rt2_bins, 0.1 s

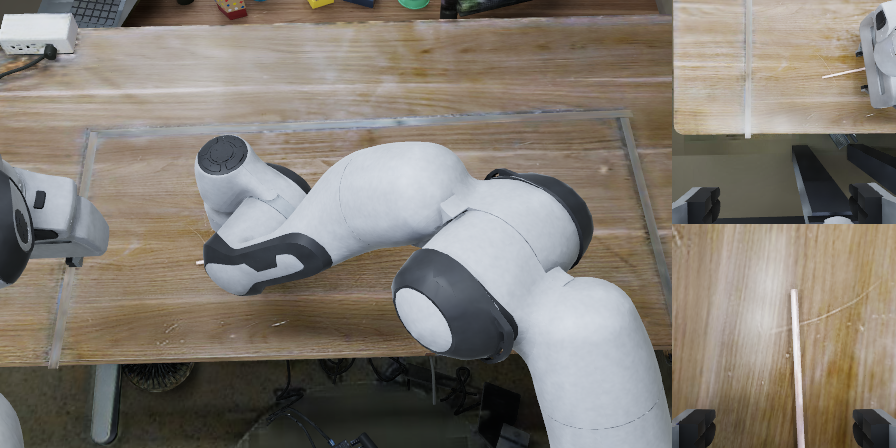R 484 192 61, 0 1 -100, 99 14 0, 78. L 331 406 363, -1 -1 -100, 0 -100 1, 78. Camera -33 59 1137, 46 -2 -89, -4 -100 0

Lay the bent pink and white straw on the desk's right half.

0 129 129 126 129 128 130 0 128 128 128 128 128 128 0
